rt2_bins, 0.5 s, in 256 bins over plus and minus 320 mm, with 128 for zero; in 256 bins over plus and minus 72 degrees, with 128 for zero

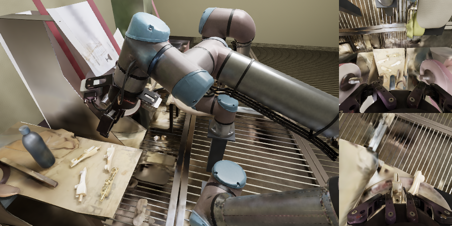R 31 -672 37, 0 0 -100, -43 90 0, 35. L 376 290 416, 47 1 -88, 2 100 2, 88. Camera 112 627 768, 20 -76 -62, -97 -24 -1

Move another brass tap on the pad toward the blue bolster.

0 141 125 149 128 128 108 151 128 128 128 128 128 128 0
